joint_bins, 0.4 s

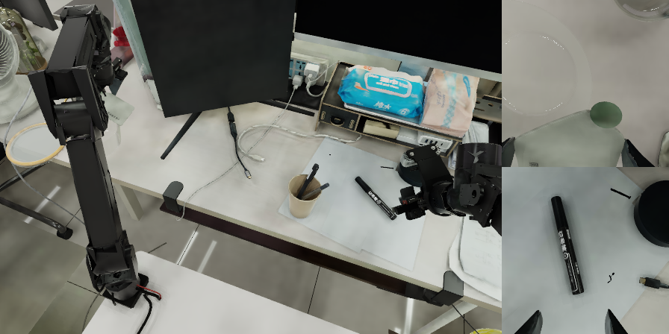R joints 10 82 56 -28 -11 -24, 355 -203 120, 49 29 -82, 60 -80 7, 41. L joints 32 126 123 -78 -11 -60, 376 580 126, 1 24 -97, 100 6 2, 70. Camera -137 -28 726, 58 23 -78, 36 -93 0

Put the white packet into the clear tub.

136 175 182 85 132 110 117 147 116 106 136 137 149 175
